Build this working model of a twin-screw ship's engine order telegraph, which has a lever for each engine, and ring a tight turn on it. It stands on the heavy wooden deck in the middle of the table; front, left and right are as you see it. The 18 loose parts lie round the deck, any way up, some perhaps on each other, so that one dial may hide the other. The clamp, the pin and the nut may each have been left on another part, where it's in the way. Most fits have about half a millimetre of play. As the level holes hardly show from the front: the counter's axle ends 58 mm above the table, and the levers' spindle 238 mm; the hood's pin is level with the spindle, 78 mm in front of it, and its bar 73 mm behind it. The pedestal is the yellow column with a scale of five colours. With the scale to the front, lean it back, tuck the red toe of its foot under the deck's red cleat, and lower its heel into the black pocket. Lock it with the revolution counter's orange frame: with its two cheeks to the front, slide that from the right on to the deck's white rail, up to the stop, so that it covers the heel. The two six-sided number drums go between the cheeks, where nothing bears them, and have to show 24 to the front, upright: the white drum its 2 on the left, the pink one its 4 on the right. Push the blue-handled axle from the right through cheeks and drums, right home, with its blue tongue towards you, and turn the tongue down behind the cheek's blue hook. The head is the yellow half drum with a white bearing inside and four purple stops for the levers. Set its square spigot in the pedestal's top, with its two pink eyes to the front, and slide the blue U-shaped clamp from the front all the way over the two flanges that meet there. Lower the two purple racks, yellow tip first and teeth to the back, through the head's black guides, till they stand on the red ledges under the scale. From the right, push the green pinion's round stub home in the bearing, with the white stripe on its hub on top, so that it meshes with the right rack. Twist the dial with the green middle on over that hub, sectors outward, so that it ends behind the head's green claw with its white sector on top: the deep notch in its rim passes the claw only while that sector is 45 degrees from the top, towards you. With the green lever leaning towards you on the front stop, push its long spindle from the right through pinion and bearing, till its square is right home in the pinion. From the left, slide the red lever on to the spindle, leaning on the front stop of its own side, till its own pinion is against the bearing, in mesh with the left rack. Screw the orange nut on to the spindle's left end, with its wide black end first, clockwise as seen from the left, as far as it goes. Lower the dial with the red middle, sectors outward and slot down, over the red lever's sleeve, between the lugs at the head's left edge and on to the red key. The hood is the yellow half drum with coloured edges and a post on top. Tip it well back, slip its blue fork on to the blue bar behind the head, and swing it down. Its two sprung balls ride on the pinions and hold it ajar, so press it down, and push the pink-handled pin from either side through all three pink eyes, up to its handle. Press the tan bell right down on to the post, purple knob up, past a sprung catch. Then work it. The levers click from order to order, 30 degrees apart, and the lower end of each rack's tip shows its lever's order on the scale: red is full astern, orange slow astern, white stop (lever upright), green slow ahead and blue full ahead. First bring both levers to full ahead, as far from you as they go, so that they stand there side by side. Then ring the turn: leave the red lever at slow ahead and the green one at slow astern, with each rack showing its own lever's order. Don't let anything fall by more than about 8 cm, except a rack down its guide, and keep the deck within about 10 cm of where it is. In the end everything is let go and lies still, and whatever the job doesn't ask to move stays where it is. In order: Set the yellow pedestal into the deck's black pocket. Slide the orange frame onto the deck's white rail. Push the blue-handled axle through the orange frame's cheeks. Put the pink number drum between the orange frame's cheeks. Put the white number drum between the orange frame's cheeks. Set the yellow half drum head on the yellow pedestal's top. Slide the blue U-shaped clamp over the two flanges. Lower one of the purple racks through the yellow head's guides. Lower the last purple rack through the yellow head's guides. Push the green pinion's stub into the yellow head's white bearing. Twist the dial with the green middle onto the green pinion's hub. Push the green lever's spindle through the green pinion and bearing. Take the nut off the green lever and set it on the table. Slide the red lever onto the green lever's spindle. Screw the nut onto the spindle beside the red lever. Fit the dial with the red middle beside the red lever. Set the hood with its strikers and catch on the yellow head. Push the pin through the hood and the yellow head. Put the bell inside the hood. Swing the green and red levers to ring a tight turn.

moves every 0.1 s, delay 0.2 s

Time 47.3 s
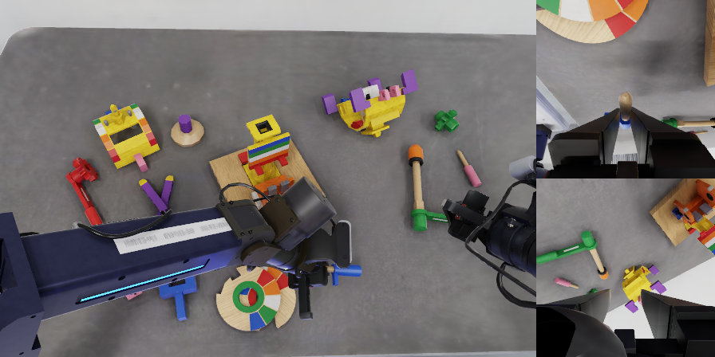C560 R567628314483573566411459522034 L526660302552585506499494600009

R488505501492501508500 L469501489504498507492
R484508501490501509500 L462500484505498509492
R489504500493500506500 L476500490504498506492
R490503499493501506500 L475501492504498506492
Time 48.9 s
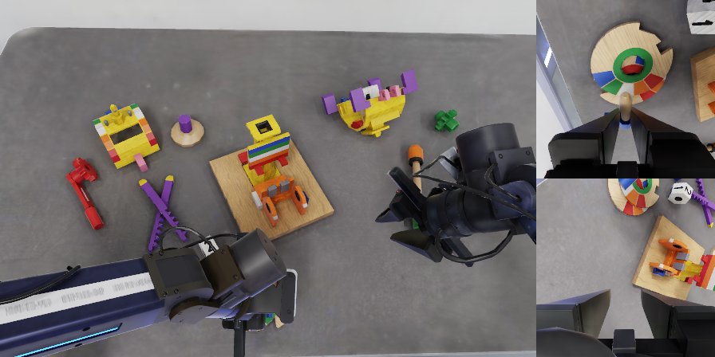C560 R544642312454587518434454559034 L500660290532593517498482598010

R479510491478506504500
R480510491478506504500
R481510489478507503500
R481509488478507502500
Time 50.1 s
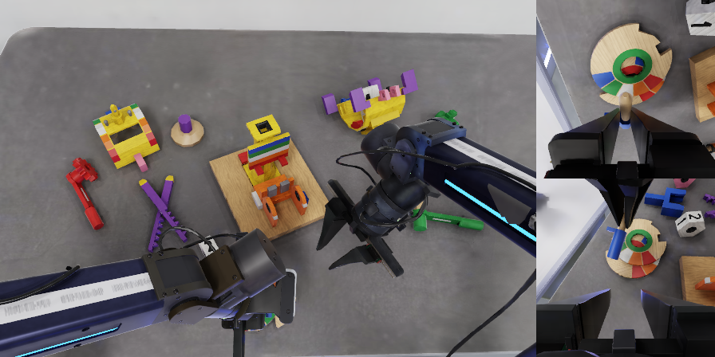C560 R524653304446577467453505588034 L500660290532593518498482598010

R492504490485504496500
R491504490485504496500
R491505488484504495500
R495502491488503496500
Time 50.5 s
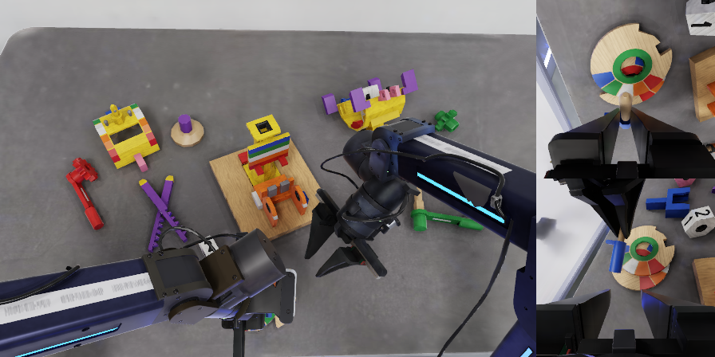C560 R519656301446571456459523588034 L500660290532593518498482598010

R496501492490503497500
R496502491489503496500
R495503491488503496500
R495503491488503496500
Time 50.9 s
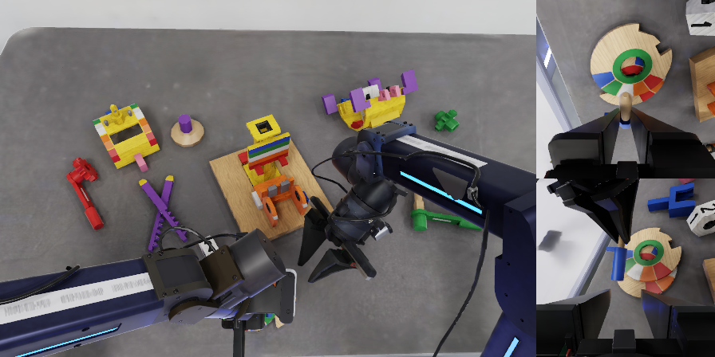C560 R516658299446567449463536586034 L500660290532593518498482598010

R496502491488503496500
R497501492490502496500
R499500493493502497500
R500499494495501498500
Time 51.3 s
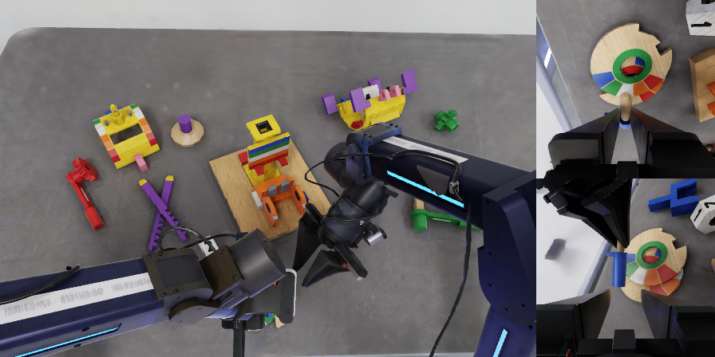C560 R514659298447564444466545583034 L500660290532593518498482598010

R501499495495501498500
R501499495496501498500
R501499495496501498500
R501499495496501498500
R501499495496500499500
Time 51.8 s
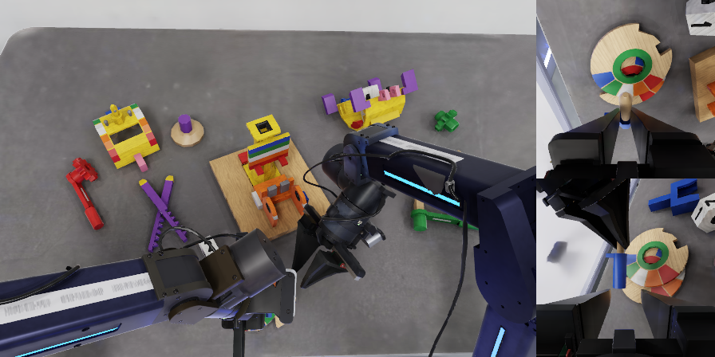C560 R514660298447563443467546582034 L500660290532593518498482598010

R501499497
hold
hold
hold
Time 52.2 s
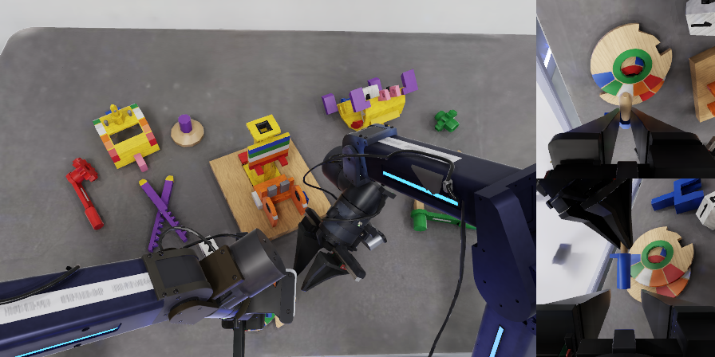C560 R514659296447562441468550581034 L500660290532593518498482598010

hold
R497505495501501500500
R495509491
R494508491502502500500
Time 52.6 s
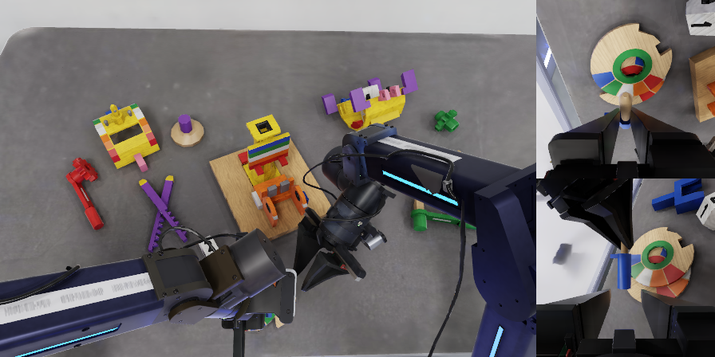C560 R514659296447561441468550581034 L500660290532593518498482598010

R494506495
R494505497
R494505496
R495504496
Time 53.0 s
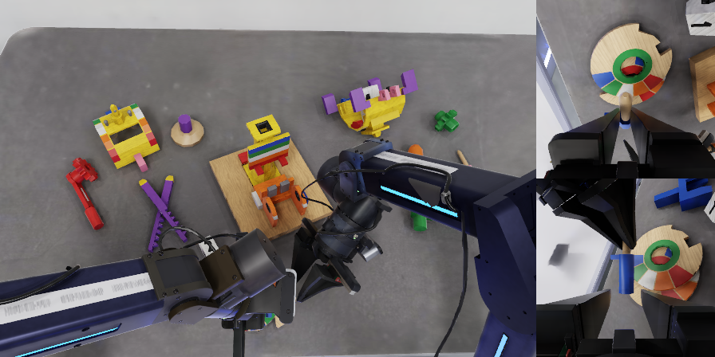C560 R512662293447562442469549581034 L500660290532593518498482598010

R495504497
R495504497
R496504497
R498502499
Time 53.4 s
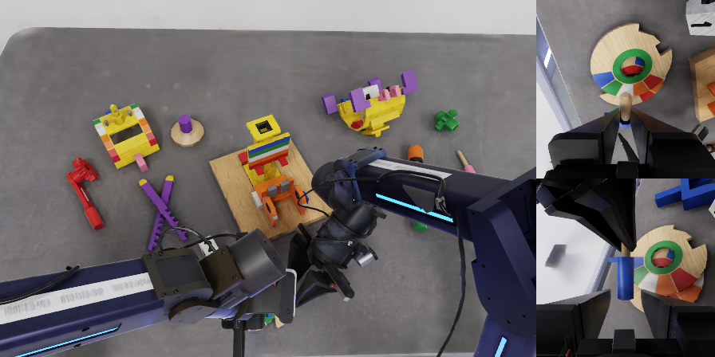C560 R511664291447562443469549582034 L500660290532593518498482598010

hold
R499499500500501500466
R499499500500501500466
R499499500500500500480
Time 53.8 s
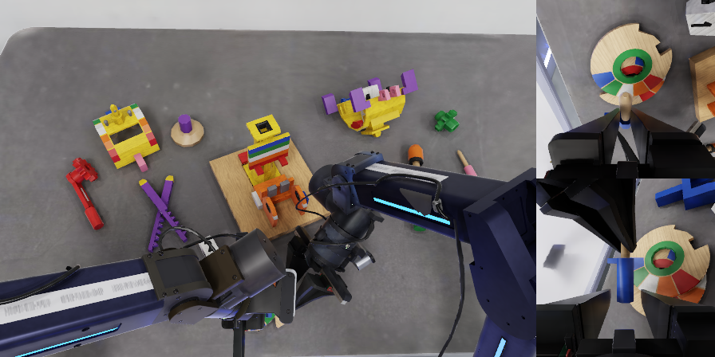C560 R510665290447562443469549582034 L500660290532593518498482598010

R499500500500500500483
R500500500500500500483
R500500500500500500483
R500500501
hold
R500500500
hold
L500500500500500499517
L500500500500500500517
L500500500500500500513
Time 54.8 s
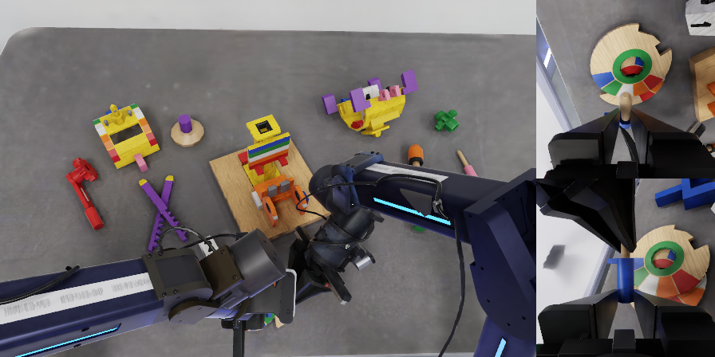C560 R510665290447562443470549582018 L500660290532593518498482598011

hold
hold
hold
hold
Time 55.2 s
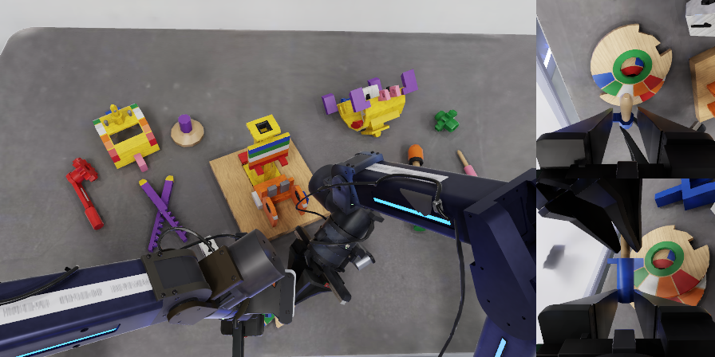C560 R510665290447562443470549582018 L499660290532593518498482598025

L497491499
L494483497
L492478496
L491478495
L494488496
L497496498
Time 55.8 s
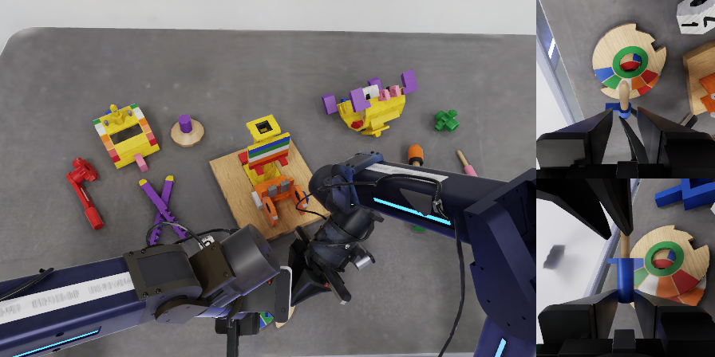C560 R510665290447562443470549582017 L498655289532593518498481598025

R509488516504503500490 L487486508501495497500
R519477531508506500490 L475472517503490493500
R522479538510505498490 L470473522503487493500
R519487535510501497490 L472484521501487495500
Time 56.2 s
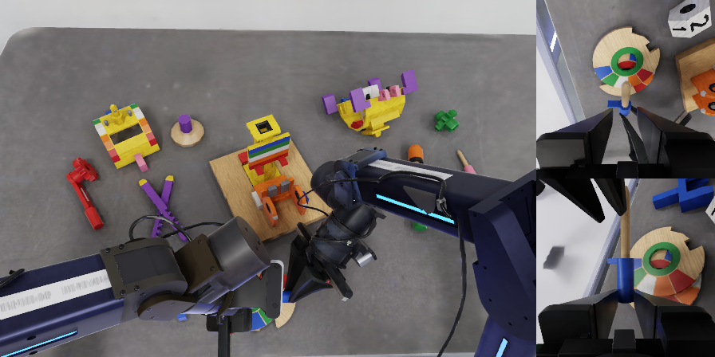C560 R511663294445563446471547584017 L494648291534592521494480598025

R515493530509499496490 L476491519500489496500
R516496531509498495490 L476491518502489495500
R518497532509497494490 L475490517502489495500
R518497532509497494490 L476490517503489495500
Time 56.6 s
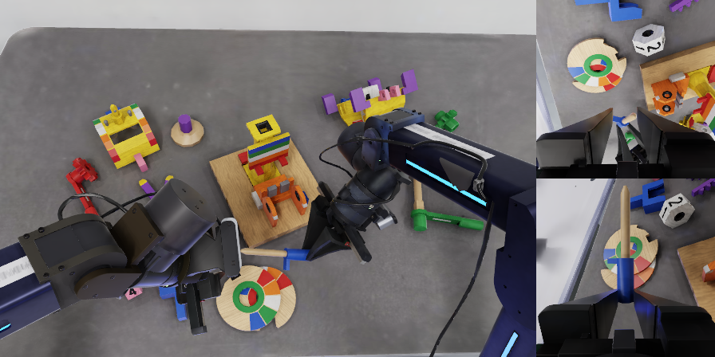C560 R517657307444570456475537590017 L485642299537589529478478595025

R518499532509496494490 L475491516503489496500
R518500533509495493490 L474491516503488496500
R519501532509495493490 L475491516503489496500
R520502531509494492490 L474492513503489495500
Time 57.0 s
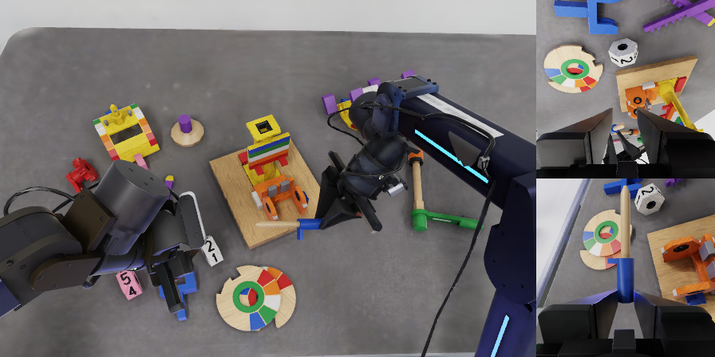C560 R524655321451579464474526593017 L474637306536585539461476589025

R522504532509493492490 L473492512504488495500
R522505531508493492490 L474492512504489496500
R524506530507493491490 L474491511505489496500
R525507530507493490490 L472492509505488496500
